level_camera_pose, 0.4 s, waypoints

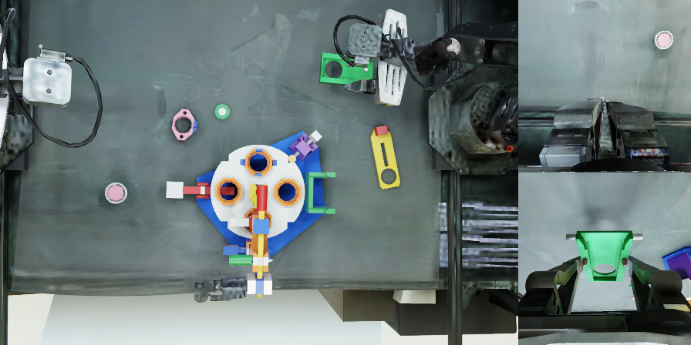R 210 791 212, -51 86 5, -9 0 -100, 54. L -289 611 114, 8 100 0, 1 0 -100, 0. Camera 852, 6 100 3, 100 -6 0
R553698303449586505491500400054 L428653279508600500501500400000

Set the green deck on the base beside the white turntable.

R535678296425566506497505400014
